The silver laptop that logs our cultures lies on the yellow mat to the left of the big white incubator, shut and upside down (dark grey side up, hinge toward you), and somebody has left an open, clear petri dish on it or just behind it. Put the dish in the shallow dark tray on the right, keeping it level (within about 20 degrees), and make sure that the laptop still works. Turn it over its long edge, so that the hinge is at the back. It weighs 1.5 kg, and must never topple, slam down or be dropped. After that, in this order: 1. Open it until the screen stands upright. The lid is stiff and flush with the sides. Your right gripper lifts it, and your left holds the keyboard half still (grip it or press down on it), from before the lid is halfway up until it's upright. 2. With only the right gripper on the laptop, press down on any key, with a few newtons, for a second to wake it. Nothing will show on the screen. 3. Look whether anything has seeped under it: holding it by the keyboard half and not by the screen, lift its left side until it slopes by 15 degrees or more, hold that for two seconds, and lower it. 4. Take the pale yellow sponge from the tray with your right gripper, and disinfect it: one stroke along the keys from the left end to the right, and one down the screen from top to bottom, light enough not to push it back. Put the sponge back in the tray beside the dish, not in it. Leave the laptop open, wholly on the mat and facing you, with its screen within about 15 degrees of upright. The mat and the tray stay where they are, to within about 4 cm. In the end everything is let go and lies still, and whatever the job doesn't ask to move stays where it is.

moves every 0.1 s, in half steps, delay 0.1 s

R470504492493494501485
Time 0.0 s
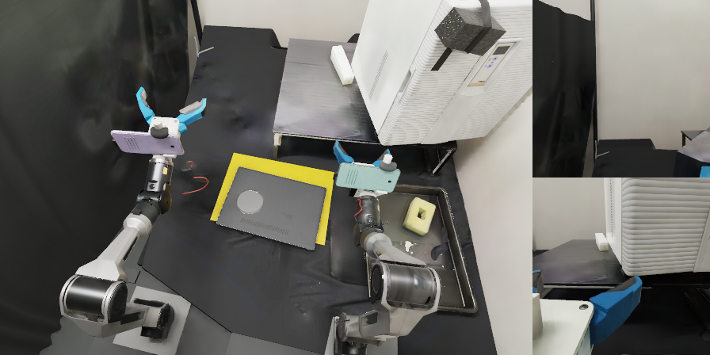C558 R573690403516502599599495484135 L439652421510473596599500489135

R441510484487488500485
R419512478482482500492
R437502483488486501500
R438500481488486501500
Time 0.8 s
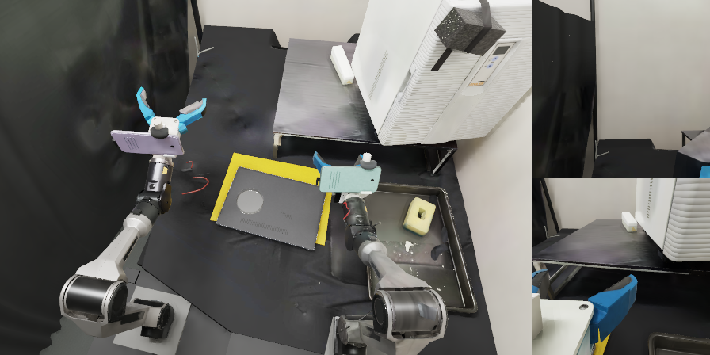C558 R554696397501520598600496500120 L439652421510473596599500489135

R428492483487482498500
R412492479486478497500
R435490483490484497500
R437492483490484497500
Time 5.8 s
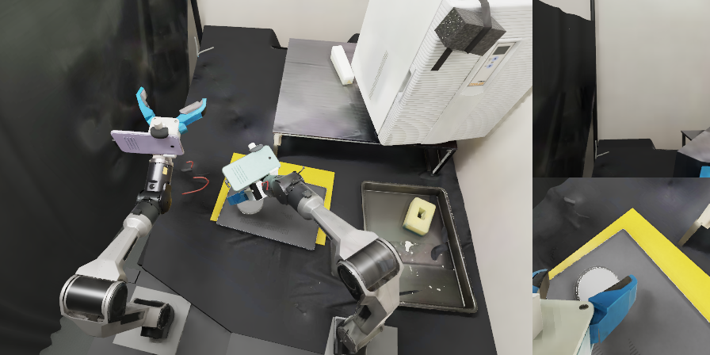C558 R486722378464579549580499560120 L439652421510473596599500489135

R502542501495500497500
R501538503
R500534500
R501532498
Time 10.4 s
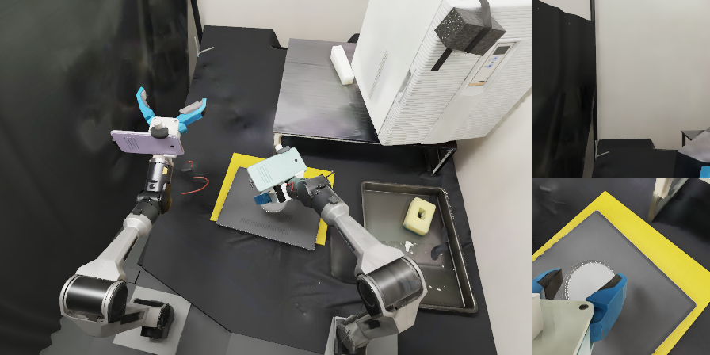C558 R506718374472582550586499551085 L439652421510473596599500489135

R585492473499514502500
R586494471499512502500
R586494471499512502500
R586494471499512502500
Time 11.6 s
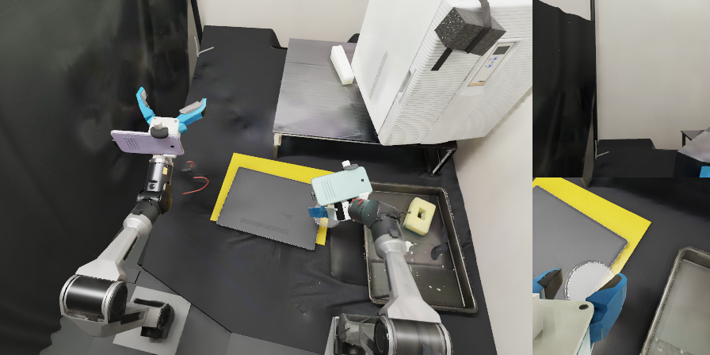C558 R548718362483582555595498532085 L439652421510473596599500489135

R575496470499512502500
R552496476501506503500
R550496476501506503500
R557494475501508503500
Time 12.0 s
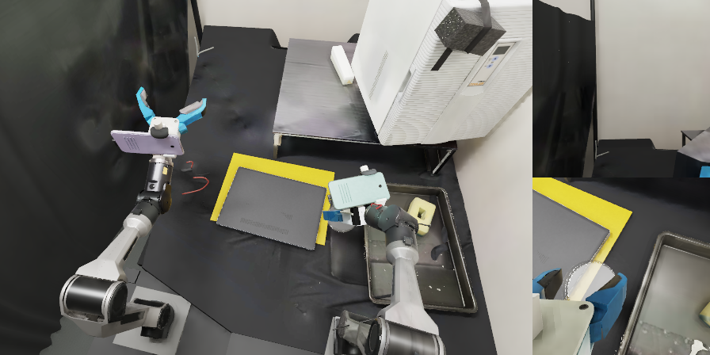C558 R559718359486582556596498526085 L439652421510473596599500489135

R570494470499510502500
R549494477501508503500
R548494479501506503500
R557492479501508503500
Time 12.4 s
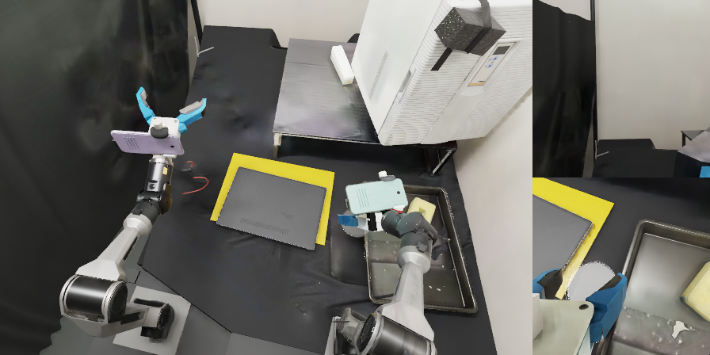C558 R570718355489582556598498521085 L439652421510473596599500489135

R570494475501510503500
R549494482501506503500
R551496483501506503500
R558498482500508504500
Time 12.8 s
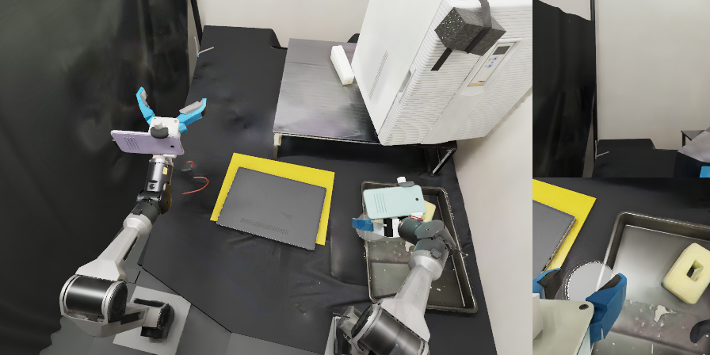C558 R580718351493582557599498516085 L439652421510473596599500489135

R573498478500510504500
R551496487501506503500
R547506485501506503500
R554516482502508505500
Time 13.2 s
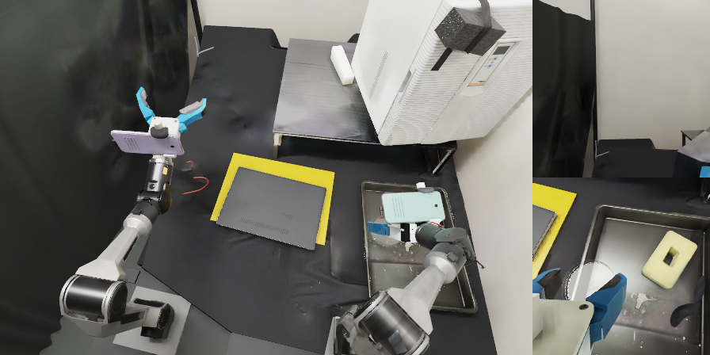C558 R591718348496582557599498510085 L439652421510473596599500489135

R562524479502508505500
R559536480503508504500
R550540484503506504500
R542542487503506504500
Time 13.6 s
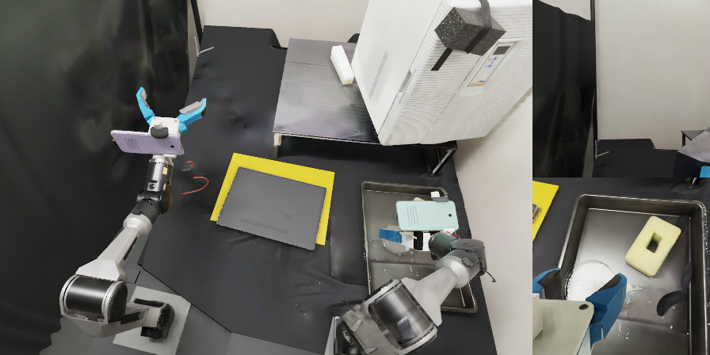C558 R601723344497582557600499506085 L439652421510473596599500489135

R529544492
R515540496
R504534500
R501528503
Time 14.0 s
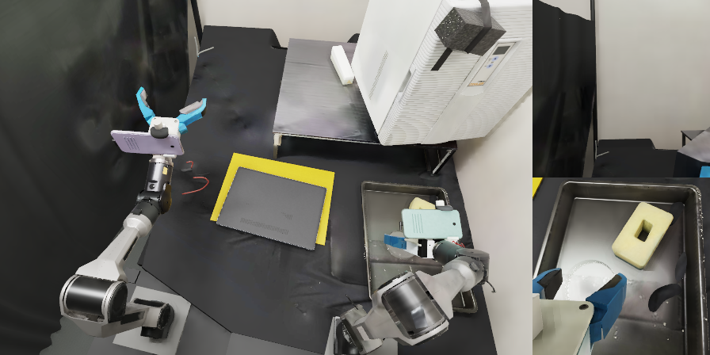C558 R605730342498582558600499504085 L439652421510473596599500489135

R501518503
R501514503
R501514503
R499516502
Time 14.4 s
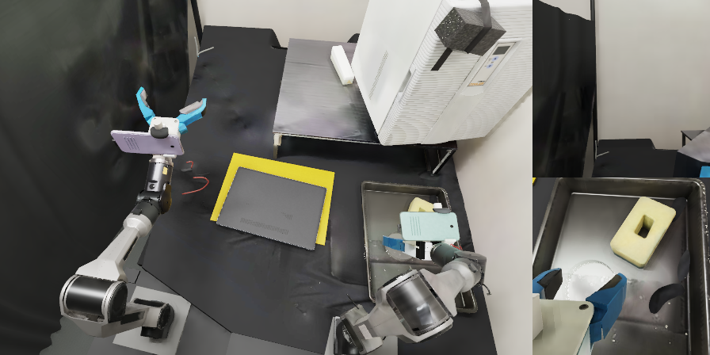C558 R606733342498582558600499504085 L439652421510473596599500489135

R499516502
R497514501
R499514502
R499510502
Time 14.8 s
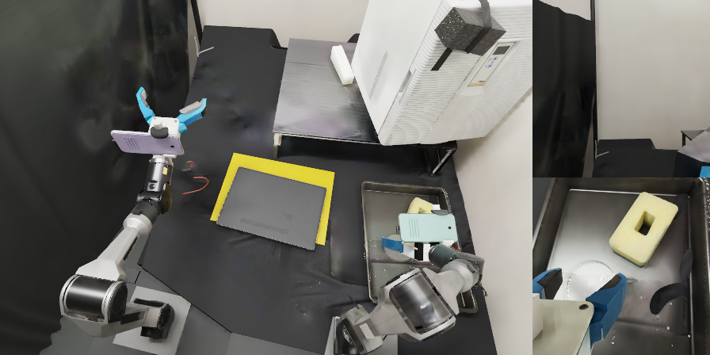C558 R606735342498582558600499504085 L439652421510473596599500489135

R499506502
R498506499
R498506499
R498506499
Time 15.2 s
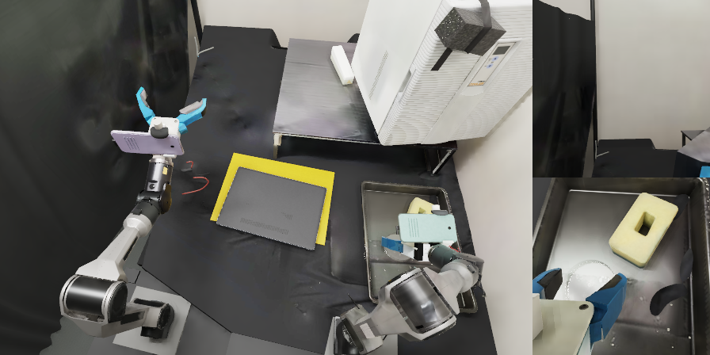C558 R606736343498581558600499504085 L439652421510473596599500489135

R499506497
R498506499
R498506499
R496504498
R496504498
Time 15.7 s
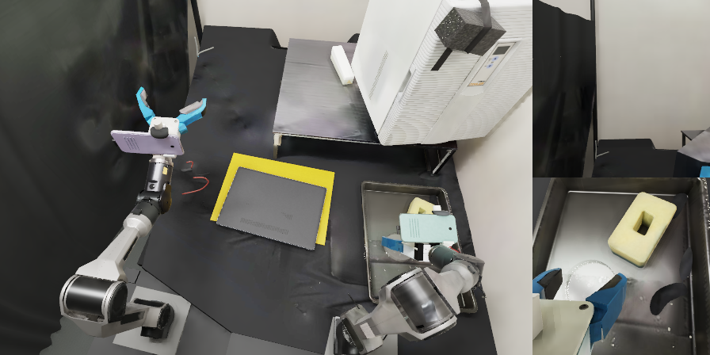C558 R606736343498581559600500503085 L439652421510473596599500489135

R496504498
R496504498
R496504498
R496504498497500501520 L500500500500500500460
R496504498497500501520 L500500500500500500460
R500498500500500500512 L500500500500500500460
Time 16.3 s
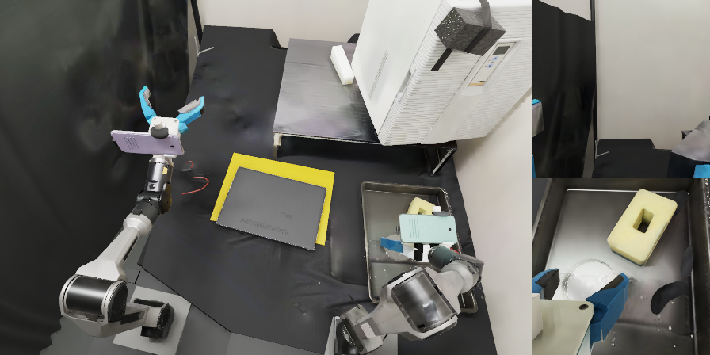C558 R606737342498581558600501502098 L439652421510473596599500489112

R503490504 L500500500500500500460
R503490504 L500500500500500500460
R503490504 L500500500500500500476
R503490504 L500500500500500500492
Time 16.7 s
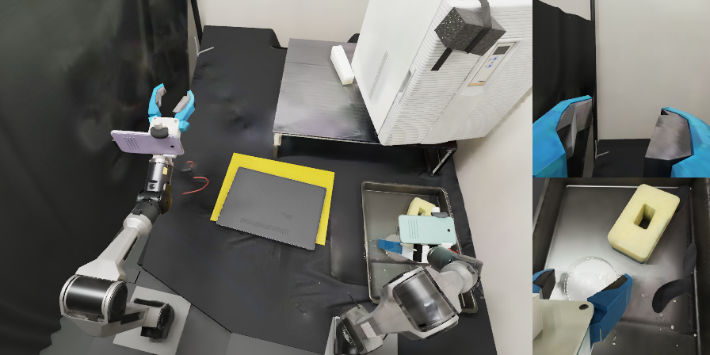C558 R605738342498582558600501502105 L439652421510473596599500489053

R503490504
R503492504
R501492503
R500466500
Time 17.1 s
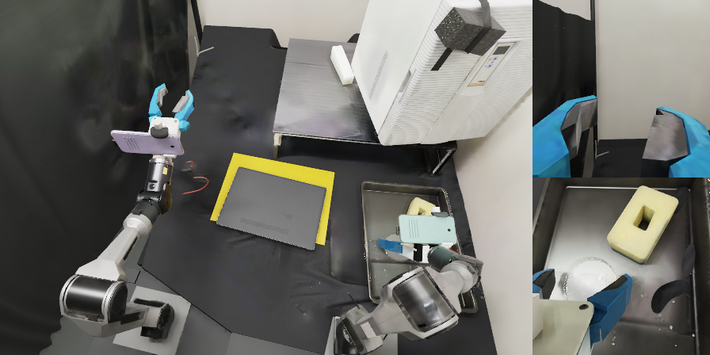C558 R606737342498582558600501502105 L439652421510473596599500489049

R499440497
R498420495
R496416489
R498416486
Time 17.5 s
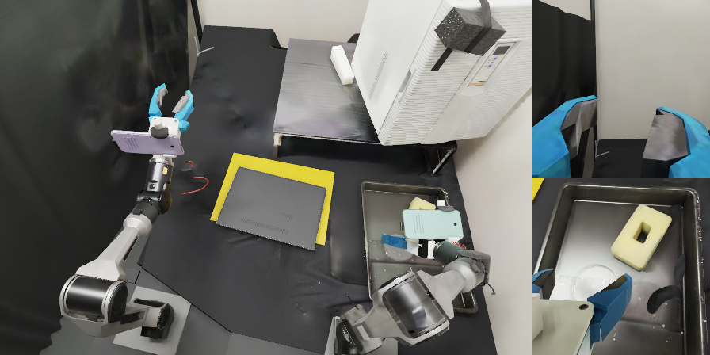C558 R606727343498581559600499504105 L439652421510473596599500489049

R498444486
R498474490497464474500
R499496493497426447500
R503502495497396425500
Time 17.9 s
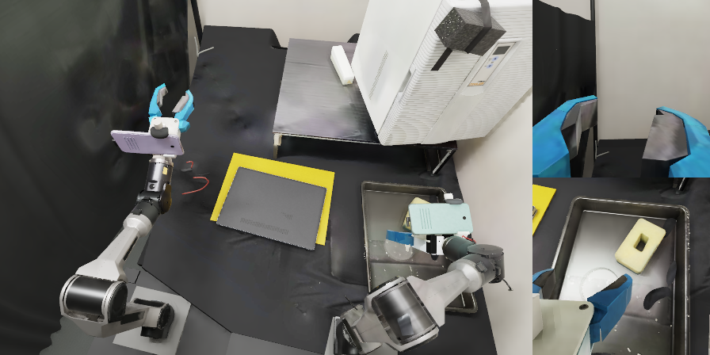C558 R606718341498581559599493512105 L439652421510473596599500489049

R499502497499384417500
R498504499498382414500
R496506498498380414500
R499508497498380414500
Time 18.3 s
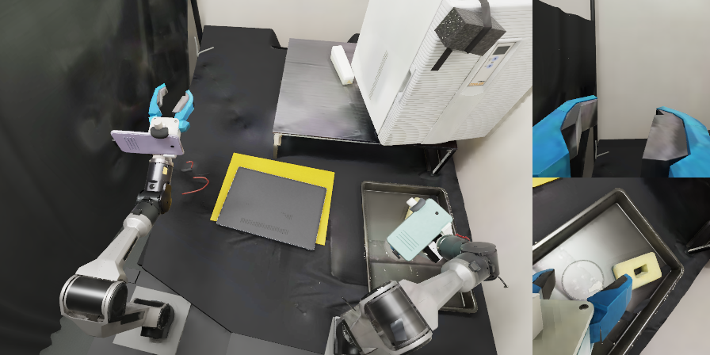C558 R606717342498582558561455565105 L439652421510473596599500489049

R504506497499382412500
R505506498499382412500
R505504498499382412500
R509504500499382411500
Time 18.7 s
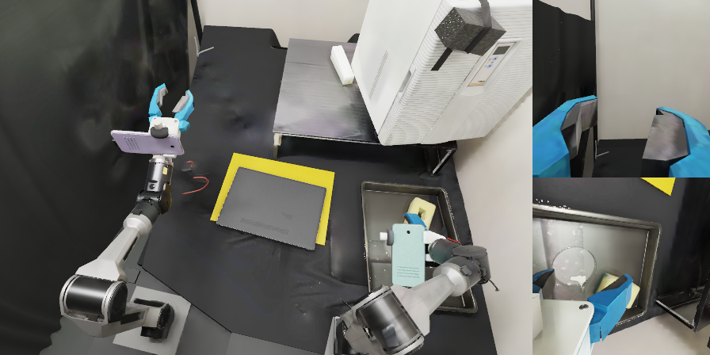C558 R604717342495582557484444581105 L439652421510473596599500489049

R513504497500382409500
R487512505496408436500
R457518510490434462500
R462516510490468484500
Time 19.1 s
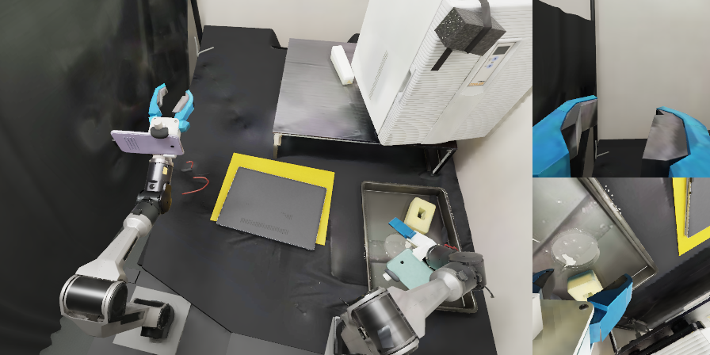C558 R602718343495584554421463550105 L439652421510473596599500489049

R452520507487472489500
R443524508486470488500
R433526505483466485500
R432526502483464485500
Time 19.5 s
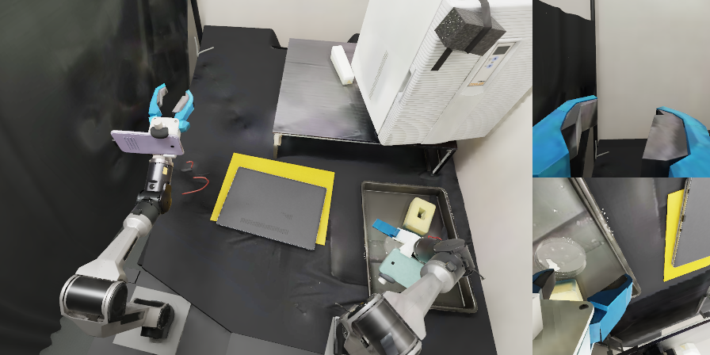C558 R591720344490588547411471534105 L439652421510473596599500489049

R440522499484466483500 L506524483487502496500
R446520500486466482500 L511548463474504489500
R467514499492478485500 L509546464476504490500
R469512500494478486500 L516548459475506488500
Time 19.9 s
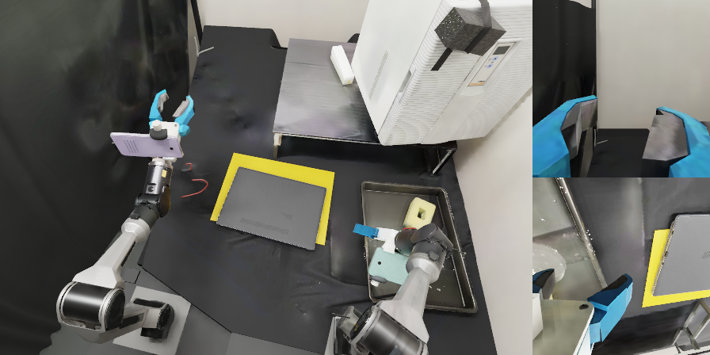C558 R580723344488593536403481516105 L439657418510481598599496489049

R466512501495474484500 L519554452471508486500
R474510503496478485500 L519544458476508490500
R472510502497476483500 L520550454472508489500
R470508503498474481500 L522554451471510486500
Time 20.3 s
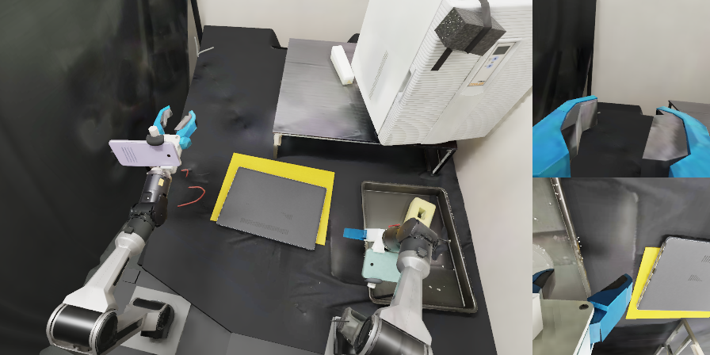C558 R573725343489595530401488503105 L441665411512494599598487487049

R476506504499478484500 L519546456477508489500
R475504506499478484500 L520552454473510487500
R471504506500474482500 L520556450471510486500
R477502506501478485500 L519546458476508486500
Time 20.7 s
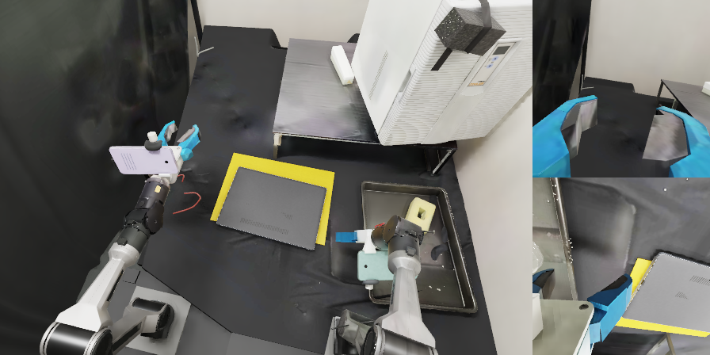C558 R567726342492596526401495488105 L444674404517508598597479485049

R476500508502476483500 L516550454474508485500
R471500510504472482500 L516556450469508482500
R477500511505478485500 L514544458474506485500
R474496512506476483500 L518548455473506482500
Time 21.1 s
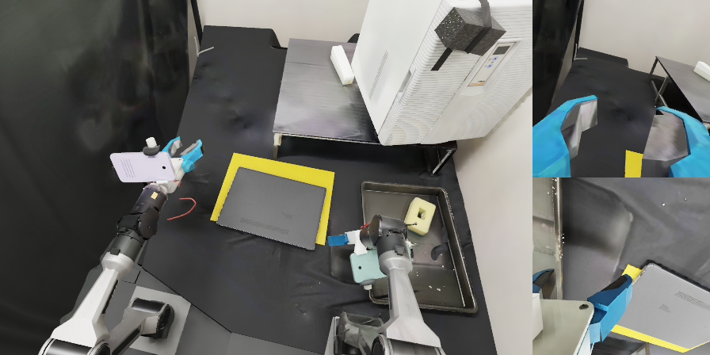C558 R562726342497597524404504472105 L446683396522522595594470486049

R469494514507472481500 L519548452471508481500
R476494513507478486500 L515532461478506485500
R473494514510476485500 L519538458475508483500
R465492516511470483500 L520540454471508481500
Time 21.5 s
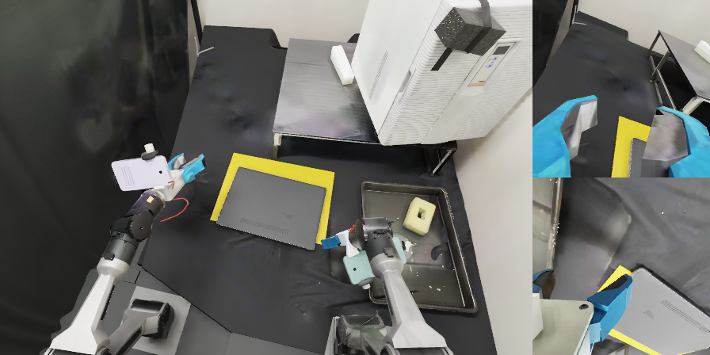C558 R557725342501597525410512459105 L448692389527535590591460489049

R454488517514464480500 L522546446467508477500
R448484519516462481500 L526550442465508476500
R446480520518462482500 L526548443466508474500
R443478521519462485500 L526546446464508473500
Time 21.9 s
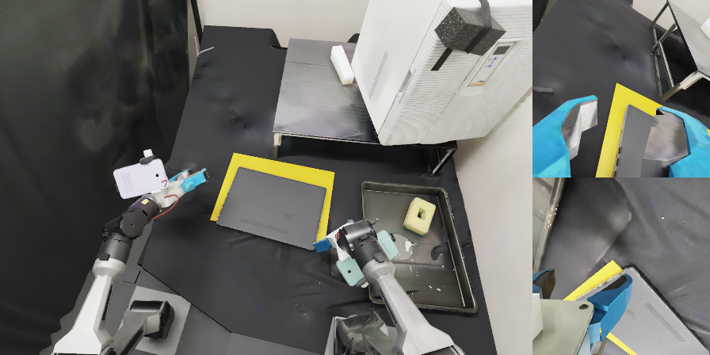C558 R549724343505595531422523442105 L450702381534548581585448495049

R437476520520462486500 L527542449465506472500
R433474518522460486500 L528544452463506471500
R428472516523460489500 L527544453463506471500
R427470513524460492500 L527544455462506468500
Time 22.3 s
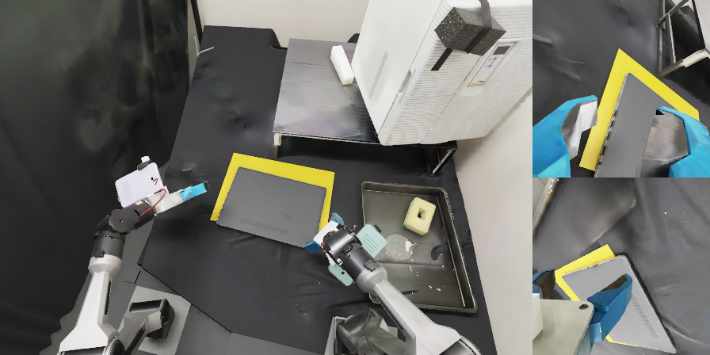C558 R540720344506591540439535429105 L453709372542558570577437506049

R420472509522462491500 L527538458464506469500
R414474507522462491500 L527534460465504467500
R410490507519468485500 L525528463467504468500
R411508508515474478500 L523524467469502467500
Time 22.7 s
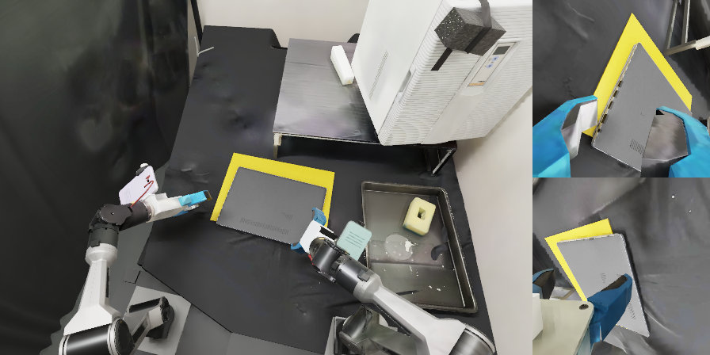C558 R527716344501586551458547422105 L455717366552563557566428519049

R429514508512484481500 L522516473477502473500
R432522507515488478500 L523512476477502473500
R428524507518490478500 L523516471476502472500
R438522508518492478500 L525516472477504473500
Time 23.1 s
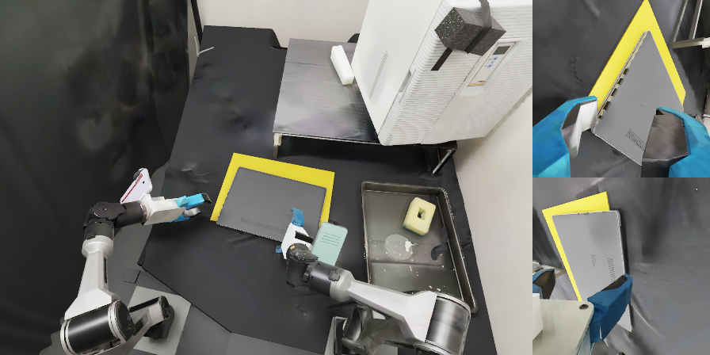C558 R515719344505582557474556421105 L455720364559563551556423530049

R440518508520494483500 L523518476481504475500
R449516508520494486500 L521518479486504478500
R454514508520494487500 L522518482490504479500
R461512507519494489500 L521514484494502481500
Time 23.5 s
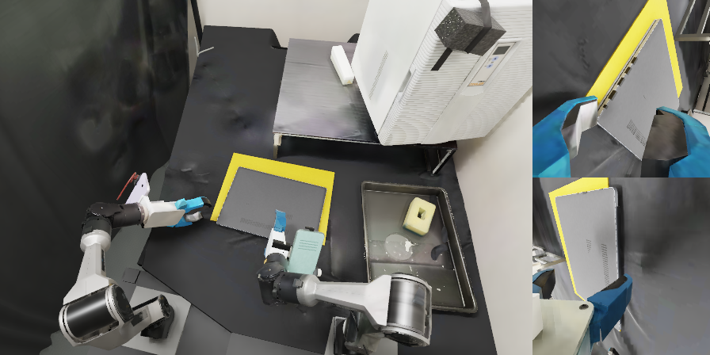C558 R506722345510576565483565426105 L456723361565561545548421537049

R471508506513496491500 L520506487495502484500
R475508506512496493500 L519504489497504487500
R479506505510498494500 L518504491499504488500
R480508504510498494500 L519506489499504488500
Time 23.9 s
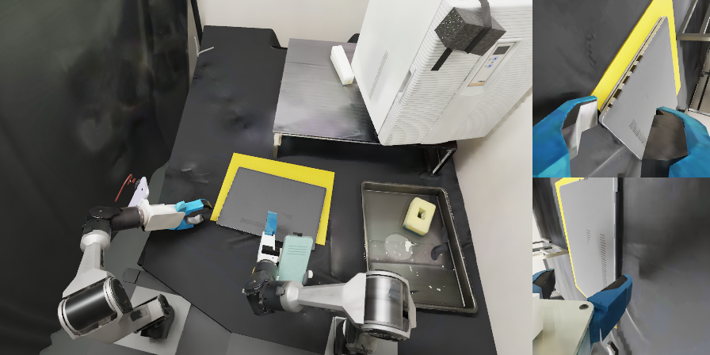C558 R501724345511571570488571430105 L456726361568558545545419538049

R480506504511498496500 L518506491499502488500
R482506505511496496500 L517506493499502488500
R482506505511496496500 L514506494501502489500
R488506505507498495500 L513502495500502491500
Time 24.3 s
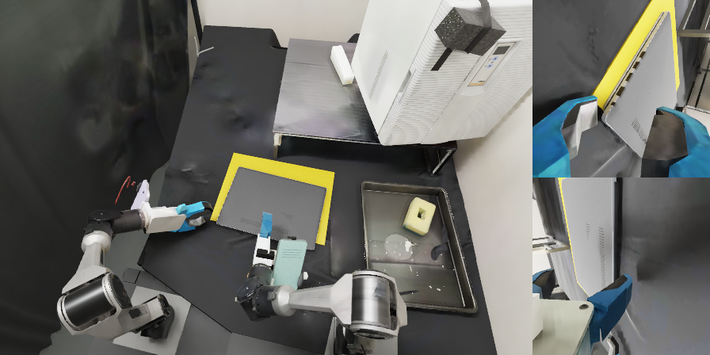C558 R498725345511567573490574433105 L458728360570556544543418537049

R494504504504498495500 L512498495499502493500
R498502504 L511496496499500493500
R498502504 L511494496499500493500
R498502504 L511494496497500492500
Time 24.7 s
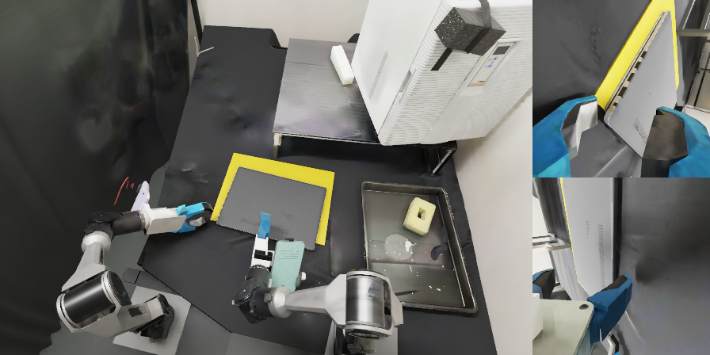C558 R497725345512566574491575434105 L458729360570555545542417536049

R498502504 L511494496496500494500
L512496495498502495500
L509494495
L507496495
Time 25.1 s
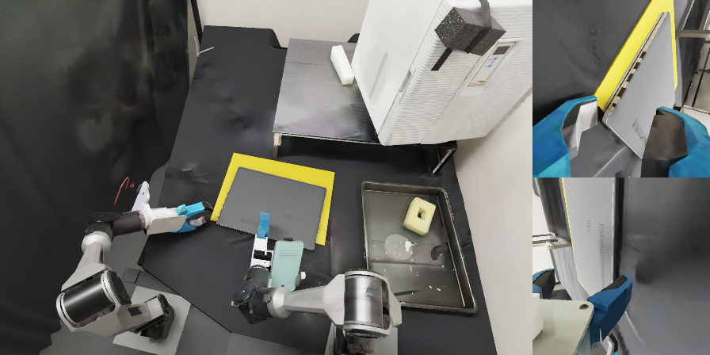C558 R497725346512565575492576435105 L458729360571554545541416537049

L506496496
L504498497
hold
hold
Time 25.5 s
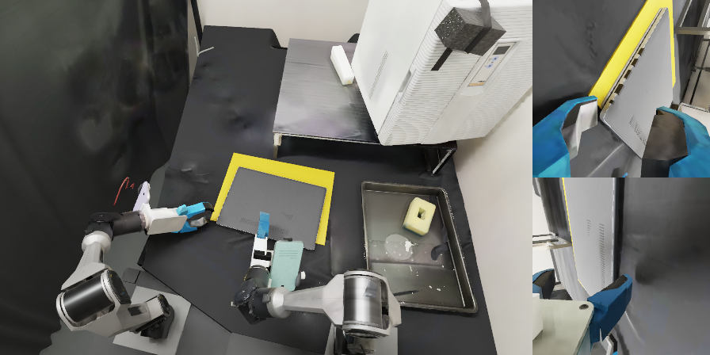C558 R497725346512565575492576435105 L459728360572554544540416537049

hold
R502508496504500500495 L502504501
R501518494507500499495 L504506502
R502524492510500498492 L505508503
R504526493510502498492 L505508504
R505524494509502500492 L505510507
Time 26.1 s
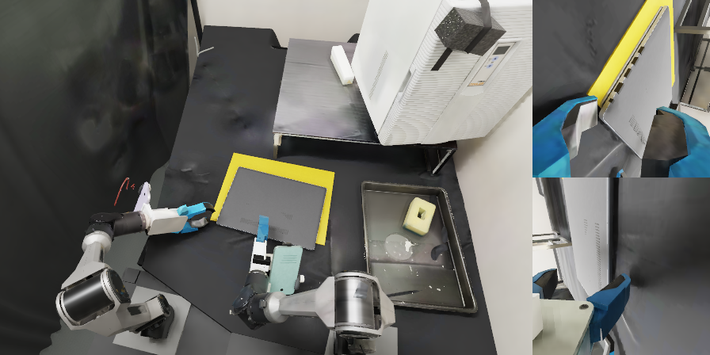C558 R496728345512562577493578438096 L460728360573553544539416538049

R505524494509502500492 L503512508
R507524499507500499492 L502514510
R507528504504500497492 L502514510
R509532509499500497492 L500514509
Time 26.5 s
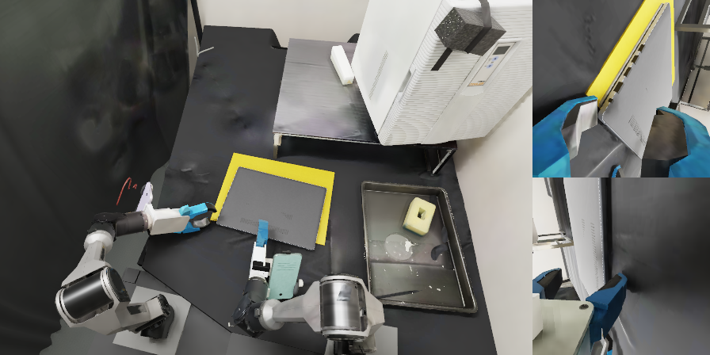C558 R496730345512557581492582444084 L461729360573553543538416537049

R510538512496500498492 L498512508
R514536513494500499492 L496510507
R514536513492500498492 L497508505
R511534505492500498492 L497506505
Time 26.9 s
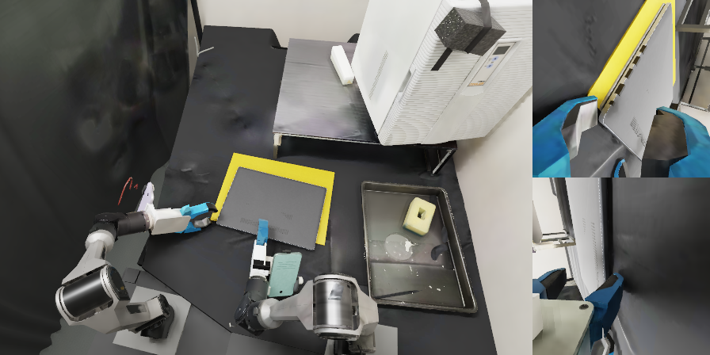C558 R496731347512554583493584446071 L461730361573553543538416537049

R512532504490500497492 L497506505
R513530506492502498492 L496506505
R513528509491502500492 L496506503
R513526511492500498492 L496506503
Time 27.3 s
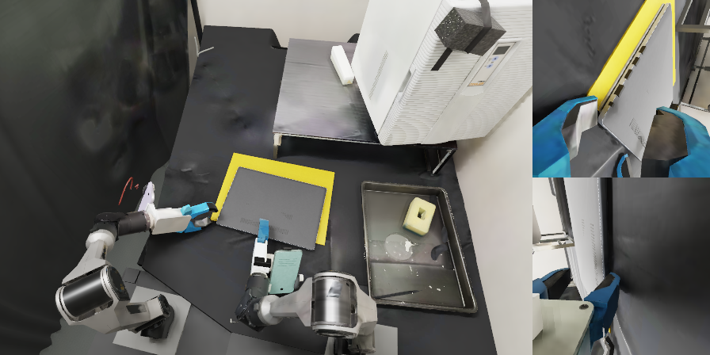C558 R497732349512555583493584446059 L462730361573553544539416537049

R511524505492500498492 L495506502
R509522500492500498492 L495504502
R510520498492500498492 L496504500
R511518501494502499492 L496504500
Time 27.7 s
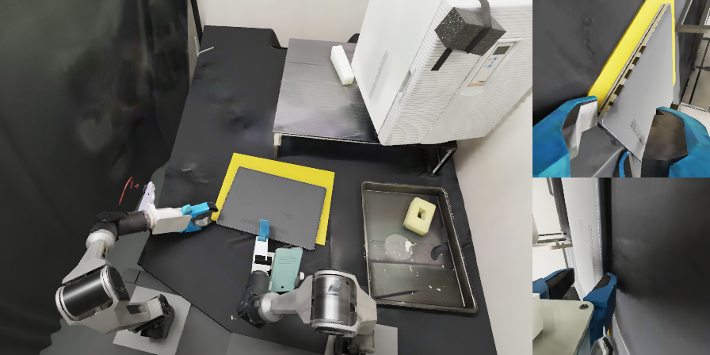C558 R497733350511556582493583445047 L462730361573553544539416537049

R511516501494502499492 L496504500
R513514502496502500492 L497504501
R513512502496502498492 L497504501
R513510502498502499495 L497504501
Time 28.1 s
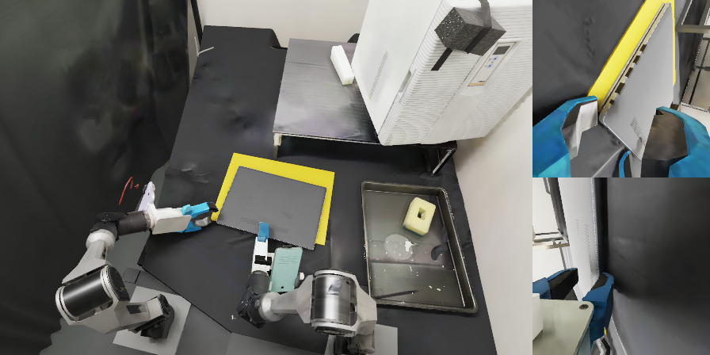C558 R497734350511557581493582443036 L462730361573553544539416537049

R512506504 L497502501
R512506504
R512506504
R512506504
R512506504
R512506504
R512506504
R512506504
R512506504
R512506504499502497467
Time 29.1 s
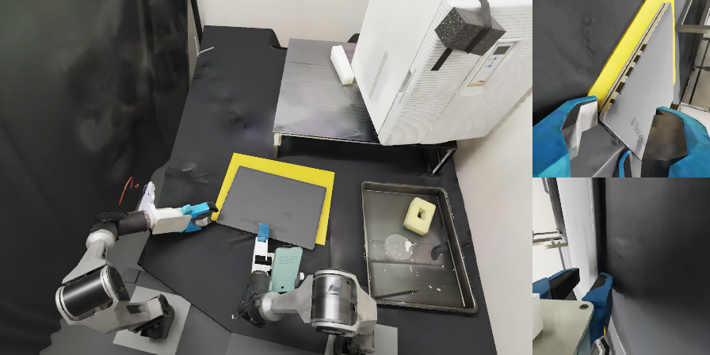C558 R497734350511557581493582443033 L462730361573553544539416537049

R512506504499502497467
R513496506501504498481
R513490509504504497488
R513492509504504497488
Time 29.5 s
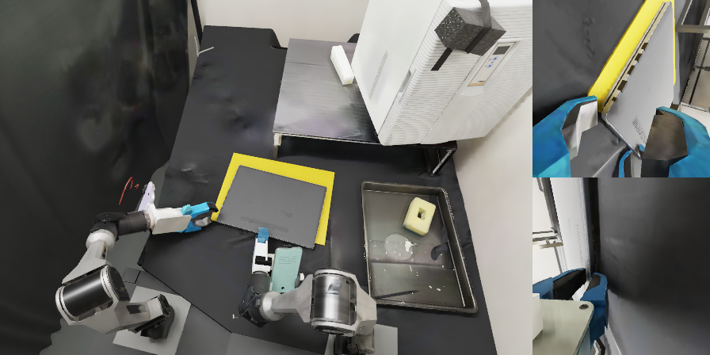C558 R497736349510560580494580441012 L462730361573553544539416537049

R513492506504504497488
R512488508
R513486511
R513482511501504498490 L502502501
R510476512 L505502503
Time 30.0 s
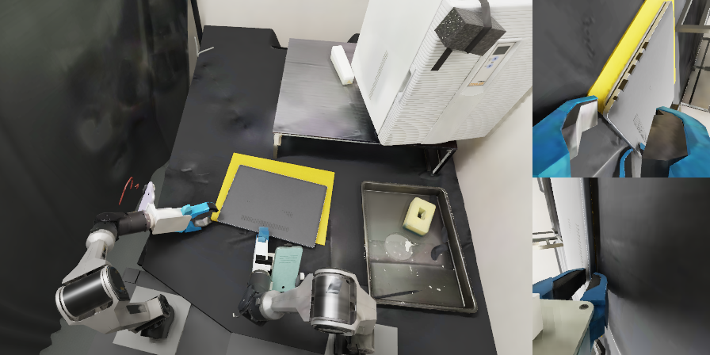C558 R497736350511560580494580441012 L462730361573553544539416537049

R506470510499502502490 L509502504
R503462508 L513502506
R500456509499502506490 L516502508
R496452509499502506490 L518502509
